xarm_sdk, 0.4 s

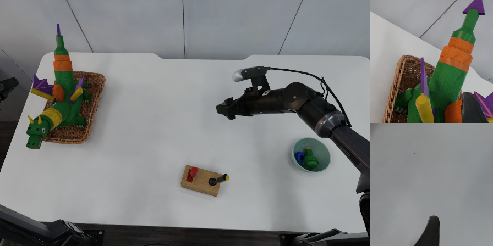R 365 -113 224, 37 54 -76, 47 -81 -35, 75. L 420 525 256, 86 -33 -39, -1 -77 64, 31. Camera -3 -1 855, 44 3 -90, 1 -100 -3
right.set_servo_cartesian([364.9, -113.2, 223.7, -155.3, -33.6, 15.5])
right.set_gripper_position(642)
left.set_servo_cartesian([419.6, 524.5, 256.4, 121.4, -42.0, 47.2])
left.set_gripper_position(268)

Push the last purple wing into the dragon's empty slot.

right.set_servo_cartesian([363.1, -116.8, 222.8, -155.9, -32.9, 15.7])
right.set_gripper_position(645)
left.set_servo_cartesian([419.6, 524.5, 256.6, 121.4, -42.0, 47.2])
left.set_gripper_position(269)
